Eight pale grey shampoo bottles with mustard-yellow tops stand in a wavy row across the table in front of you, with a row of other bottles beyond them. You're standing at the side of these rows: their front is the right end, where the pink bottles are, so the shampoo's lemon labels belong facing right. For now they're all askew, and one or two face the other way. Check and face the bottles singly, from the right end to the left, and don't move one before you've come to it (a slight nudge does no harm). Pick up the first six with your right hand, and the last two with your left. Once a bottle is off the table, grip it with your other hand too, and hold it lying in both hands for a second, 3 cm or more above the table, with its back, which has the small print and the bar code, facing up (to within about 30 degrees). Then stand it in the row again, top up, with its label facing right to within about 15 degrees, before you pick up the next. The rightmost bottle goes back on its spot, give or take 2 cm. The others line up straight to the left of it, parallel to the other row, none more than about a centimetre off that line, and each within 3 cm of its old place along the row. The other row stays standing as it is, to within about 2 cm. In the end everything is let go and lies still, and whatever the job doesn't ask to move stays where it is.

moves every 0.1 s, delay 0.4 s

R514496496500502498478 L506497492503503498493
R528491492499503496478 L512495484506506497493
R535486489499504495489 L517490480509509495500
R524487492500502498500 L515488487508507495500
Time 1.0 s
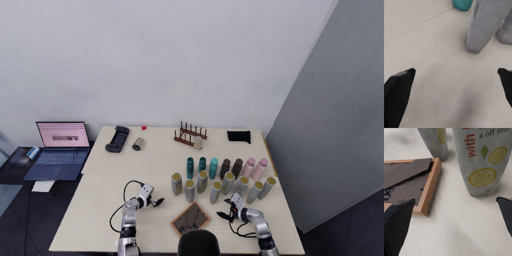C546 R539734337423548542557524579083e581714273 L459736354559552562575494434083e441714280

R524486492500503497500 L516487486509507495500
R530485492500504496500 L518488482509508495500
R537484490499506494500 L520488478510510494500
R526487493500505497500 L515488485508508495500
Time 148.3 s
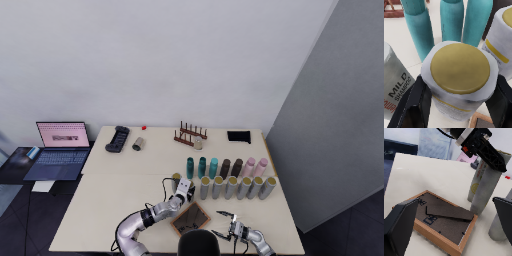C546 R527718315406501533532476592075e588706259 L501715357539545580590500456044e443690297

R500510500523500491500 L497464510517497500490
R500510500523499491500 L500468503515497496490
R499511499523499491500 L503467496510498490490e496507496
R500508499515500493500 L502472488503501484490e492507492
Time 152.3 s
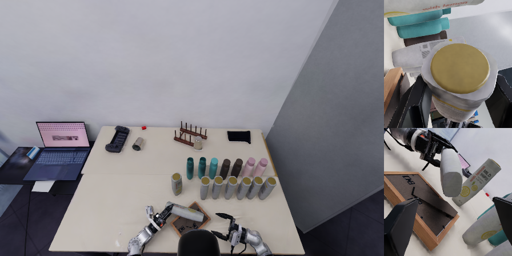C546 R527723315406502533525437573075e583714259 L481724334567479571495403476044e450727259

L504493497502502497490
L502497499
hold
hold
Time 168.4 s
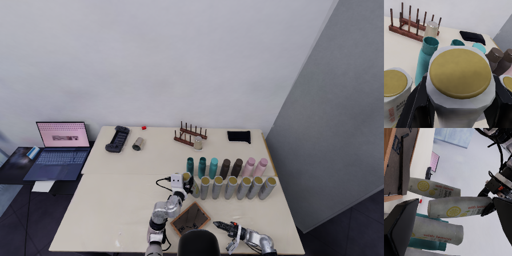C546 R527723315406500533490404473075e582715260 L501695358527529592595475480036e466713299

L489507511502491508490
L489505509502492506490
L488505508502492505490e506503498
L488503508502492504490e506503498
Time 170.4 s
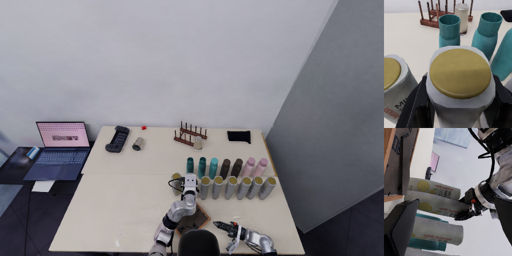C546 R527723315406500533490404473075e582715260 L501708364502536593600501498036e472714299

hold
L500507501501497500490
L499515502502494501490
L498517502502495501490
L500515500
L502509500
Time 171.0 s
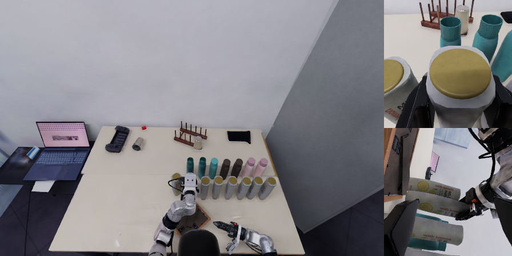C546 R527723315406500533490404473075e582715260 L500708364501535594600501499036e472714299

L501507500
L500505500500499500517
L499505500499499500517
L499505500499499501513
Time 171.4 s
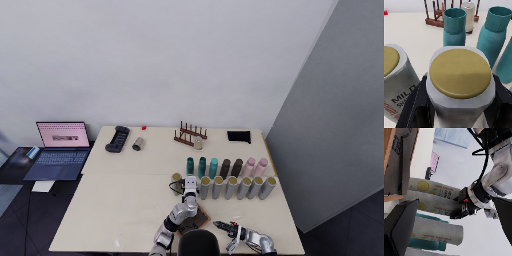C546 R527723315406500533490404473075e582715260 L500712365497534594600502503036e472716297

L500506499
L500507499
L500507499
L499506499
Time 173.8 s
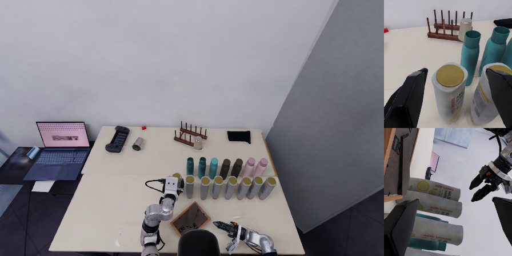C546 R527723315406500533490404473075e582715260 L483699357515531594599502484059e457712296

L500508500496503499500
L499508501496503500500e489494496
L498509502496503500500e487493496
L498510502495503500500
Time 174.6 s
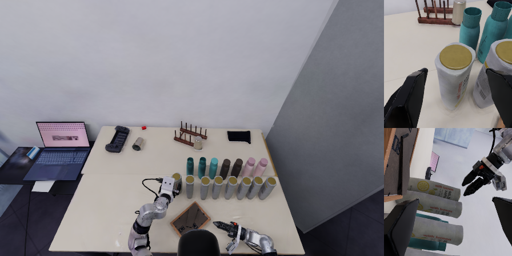C546 R527723315406500533490404473075e582715260 L482706356524541588596501473059e448709293

hold
L498499500
L498498500
hold
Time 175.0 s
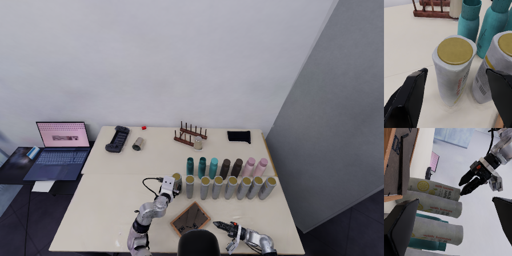C546 R527723315406500533490404473075e582715260 L481708357524544586596501472059e447709293

hold
hold
hold
hold
hold
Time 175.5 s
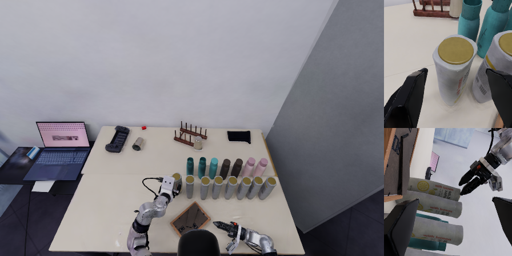C546 R527723315406500533490404473075e582715260 L481708357524545586596501472059e447709293

L503506507
L505511515
L506514520
L506514521
L505511518
L504509515
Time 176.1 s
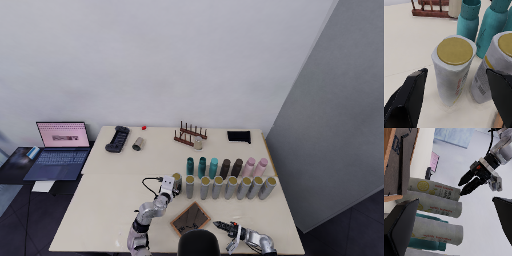C546 R527723315406500533490404473075e582715260 L482709358526545586596500472059e448709293

L503506510
L503503507
L502500504502500500460
L502499502501500500460
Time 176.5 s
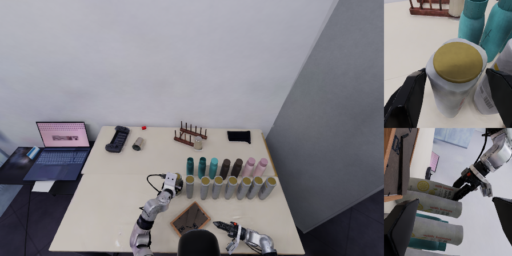C546 R527723315406500533490404473075e582715260 L483714365525545586596500472059e450709294

L501499501501500500470
L501499501501500500473
L501499500501500500473
L501499500501500500473
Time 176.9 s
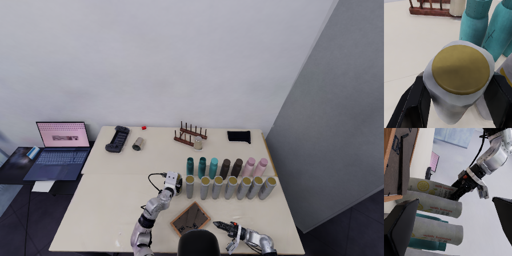C546 R527723315406500533490404473075e582715260 L484715366525545586596500473043e450709295

R500495500492500502500 L501487500
R500489500485500505500 L501474500
R500484500480500508500 L496465491502499495490
R500483500478500509500 L492461482504499489490
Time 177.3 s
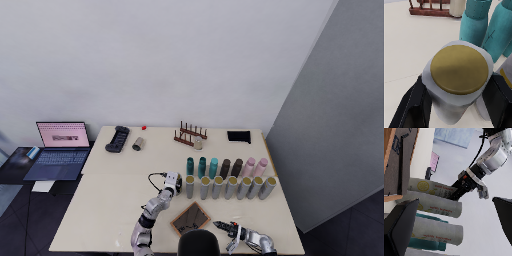C546 R527723315406500533490404473075e582715260 L484715366524545586596500473043e451708295

R500489500485500507500 L495473484503500491490
R499488501485501507500 L492482480502500487490
R500487502483501507500 L488490474500500482490
R500489501472501511500 L486492469501502477490
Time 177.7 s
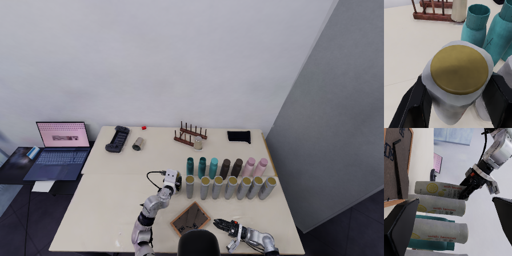C546 R527719315406502533495400493075e584712261 L482707364524544587597498474043e451707296

R499494500464500515500 L487490472503504476490e483518469
R499498501458501517500 L491490478504504477490e488516472
R500499502457502517500 L494489482504504479490
R501500502471502512500 L499488487504504480490
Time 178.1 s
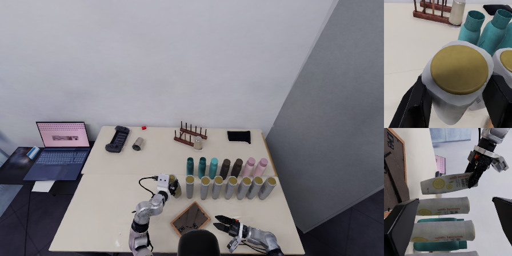C546 R527715315406503533503401515075e587707262 L478705356530540586595480476043e448712290

R500499501487501507500 L500490490503504482490
R500499500497500502500 L502492493502504483490
L503494494502504483490
L505496494502505481490
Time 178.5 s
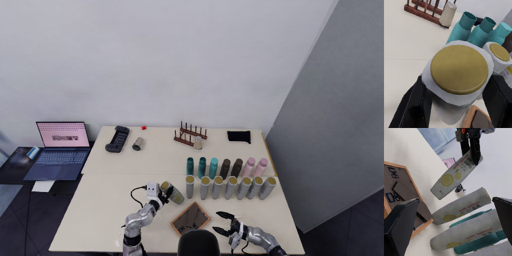C546 R527715315406502534519421558075e590701264 L474705349541530586587458474043e445717281

L505498493502505481490
L504501492502504479490
L506502491502504477490
L508503489500505476490
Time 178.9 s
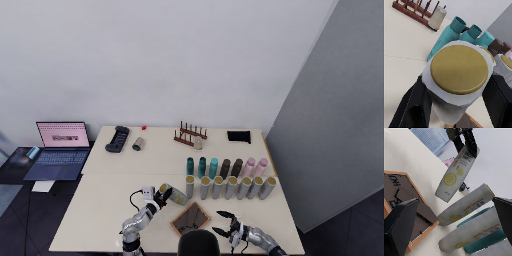C546 R527715315406501534521423560075e590700264 L475705346549521585576442470043e447722277

L509502488500505477490
L511502487499507477490
L513501486499509476490
L512501485498511475490
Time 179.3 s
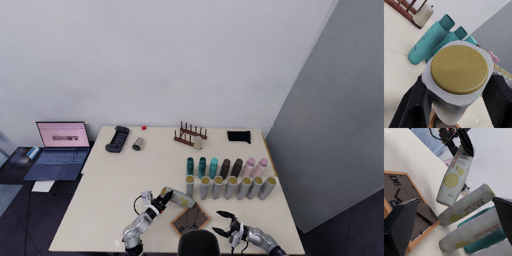C546 R527715315406501534520423560075e590700264 L477708344555508583558425469043e452727271

L513501485498512476490
L511497488500509483490e510504498
L510496489500509484490e510503499
L509495488500509485490
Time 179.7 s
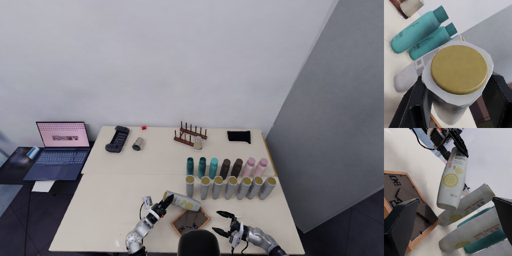C546 R527715315406501534520423560075e590700264 L479712340560497580535411470043e457730267

L508496488500509484490
L508493489501508487490
L507494490500507487490
L508493489500508486490
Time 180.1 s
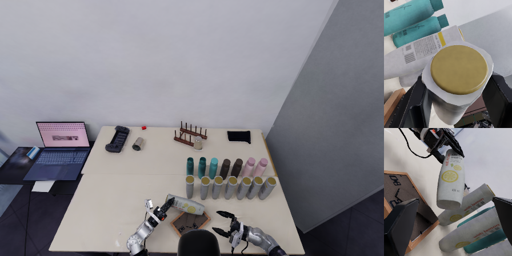C546 R527715315406501534520423560075e590700264 L481714338564490576517405472043e460731266

L509493487499509484490
L509492488500508486490
L507491491502506490490
L505491493503504494490
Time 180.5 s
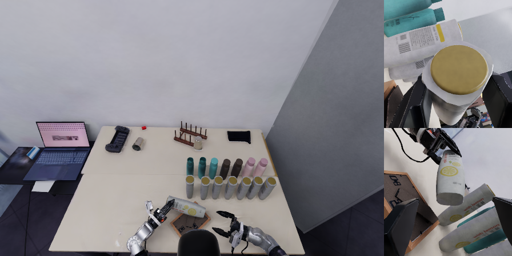C546 R527715315406501534520423560075e590700264 L482715336566484573505403475043e461732265

L505491494503503495490
L504491494503503496490
L504491494503503496490
L503492495503503497490
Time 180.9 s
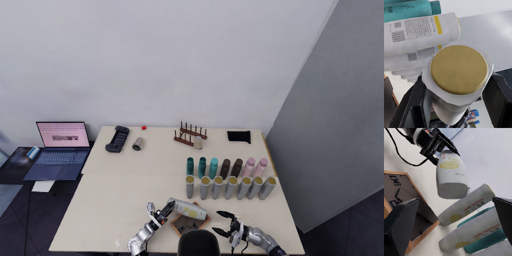C546 R527715315406501534520423560075e590700264 L483716335568480571495403477043e461732264

L502495497
L501498499
hold
hold
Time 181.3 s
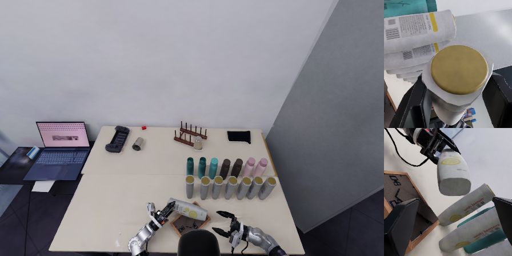C546 R527715315406501534520423560075e590700264 L484714333569476569492404475043e461732264

hold
R486500505
R472499510
R467500510
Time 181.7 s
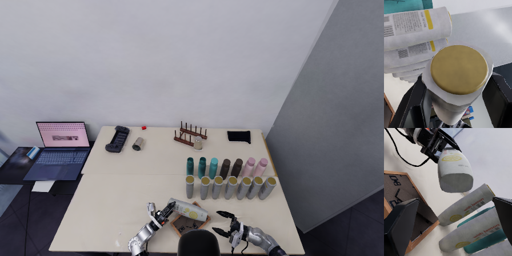C546 R527715315406501534520423560075e590701265 L485713333569476568491404474043e461732264

R466503509
R467503509
R470503508
R479504505
R483504504499499499492
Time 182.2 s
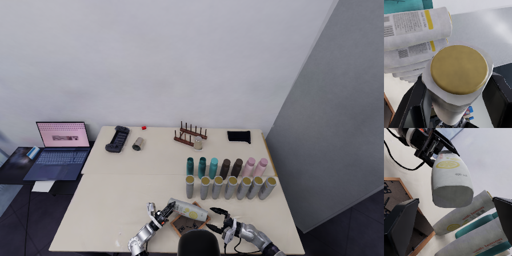C546 R517714319406500534521422559075e587705268 L484713333569476568491404475043e461732264

R484502503500499499492
R484502503
R489503502
R491501500
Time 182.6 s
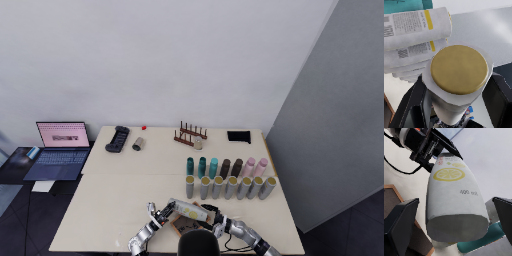C546 R509714322406501534521423560072e584710273 L484713333569476568491404474043e461732264

R495500499500499500460
R496499498500499500460
R497499498500499500462
R497499498501499500464
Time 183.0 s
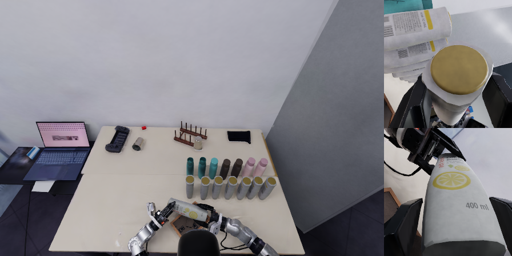C546 R505715323406502534520423560067e582712275 L484713333569476568491404474043e461732264

R497499498501499501464
R497499498501499501464
R497499498 L501501499500500500522
R498499498 L501500499500500500522
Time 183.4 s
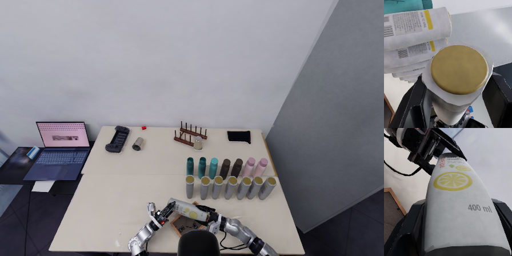C546 R505715323406502534520423561051e581713276 L484713333569476568491404474043e461732264

R499499498 L501501500499500500517
R500495501 L500504501
R500495501 L500505501
R500496501 L500505500
